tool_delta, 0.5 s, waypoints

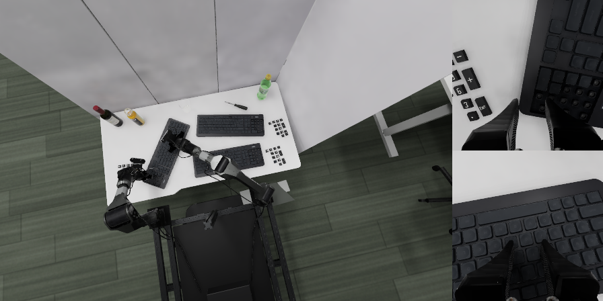R -336 1205 319, -52 79 32, 51 -1 86, 30. L -485 1174 97, -4 100 2, 99 4 -11, 31. Camera 1230, 0 98 21, 100 0 0

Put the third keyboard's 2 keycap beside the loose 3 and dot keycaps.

R490495508501499500501 L504532505499499523501
